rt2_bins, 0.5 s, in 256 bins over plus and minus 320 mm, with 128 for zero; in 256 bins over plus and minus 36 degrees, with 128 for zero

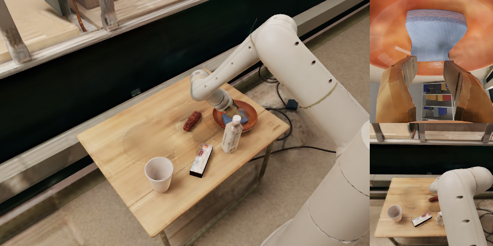R 544 -229 65, -29 -62 -73, 91 -42 1, 89. Camera 20 542 952, 52 -45 -73, -65 -76 0

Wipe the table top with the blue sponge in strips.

0 128 128 117 128 128 129 169
